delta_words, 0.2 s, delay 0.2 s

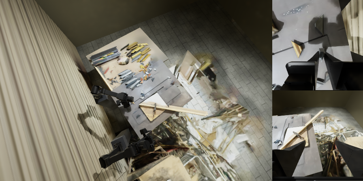R 142 1014 -163, 71 64 29, 39 -2 -92, 86. L -115 1257 162, 7 99 -16, -96 2 -27, 10. Camera 1340, 0 97 24, 100 0 0

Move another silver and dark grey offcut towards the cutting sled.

R right 0 tipaway 0 L down 20 near 1 tipaway 0 close 3
